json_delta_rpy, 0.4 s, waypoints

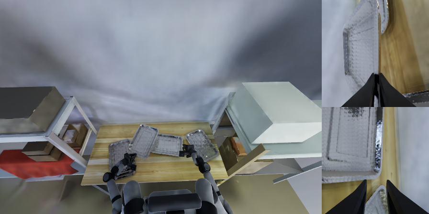R 440 -177 109, 75 43 -51, 59 -8 80, 26. L 400 242 84, 65 -67 -35, -36 14 -92, 6. Camera -53 47 1164, 68 -4 -73, -5 -100 0

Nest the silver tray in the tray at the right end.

{"right": {"position": {"x": 0.3, "y": 31.2, "z": 15.1}, "rotation": {"roll": -1.0, "pitch": -2.3, "yaw": 22.0}}, "left": {"position": {"x": 36.0, "y": -86.7, "z": 14.4}, "rotation": {"roll": 2.2, "pitch": 1.5, "yaw": -17.1}, "grip": 0.00}}
